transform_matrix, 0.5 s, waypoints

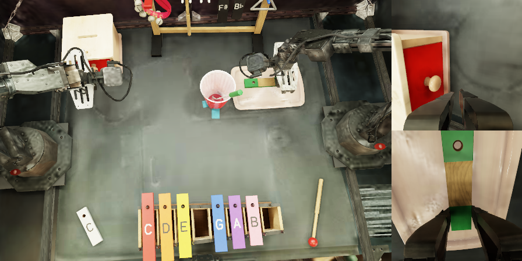R 189 -266 17, 0 0 -100, 100 -1 0, 27. L 202 297 77, 43 0 -90, -90 -4 -43, 6. Camera -201 6 854, 28 0 -96, -6 -100 -1
right matrix: 0.013 1.000 -0.002 0.189 1.000 -0.013 -0.002 -0.266 -0.002 -0.002 -1.000 0.017; gripper: 0.027
left matrix: 0.033 -0.904 0.426 0.202 -0.999 -0.036 0.000 0.297 0.015 -0.426 -0.904 0.077; gripper: 0.006

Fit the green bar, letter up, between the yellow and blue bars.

right matrix: 0.013 1.000 0.001 0.176 1.000 -0.013 0.001 -0.239 0.001 0.001 -1.000 0.112; gripper: 0.000
left matrix: -0.294 -0.834 0.468 0.193 -0.936 0.152 -0.318 0.247 0.194 -0.531 -0.825 0.093; gripper: 0.035
